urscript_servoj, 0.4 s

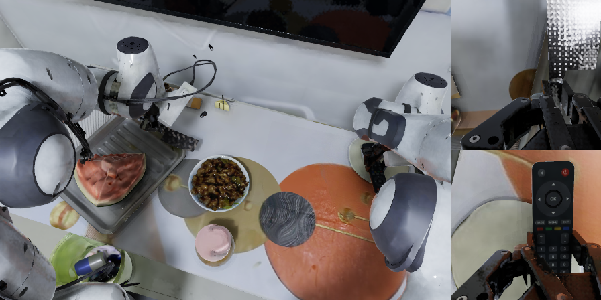R joints -7 31 -2 -107 -5 130 -27, 587 -366 55, -17 -5 -98, -31 95 0, 42. L joints 22 17 -16 -128 8 145 -81, 543 306 84, -1 0 -100, -98 20 1, 16. Camera 78 -29 951, 45 12 -89, 25 -97 0
servoj([-0.1293, 0.5464, -0.0427, -1.8688, -0.0823, 2.2674, -0.4664]) # right
rq_move(132) # right
servoj([0.3836, 0.3001, -0.2758, -2.2325, 0.1449, 2.5231, -1.4105]) # left
rq_move(209) # left

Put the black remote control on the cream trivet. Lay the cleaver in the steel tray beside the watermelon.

servoj([-0.1480, 0.6720, -0.0412, -1.6334, -0.0712, 2.1552, -0.4960]) # right
rq_move(248) # right
servoj([0.4419, 0.3036, -0.2454, -2.2549, 0.1354, 2.5526, -1.2999]) # left
rq_move(255) # left
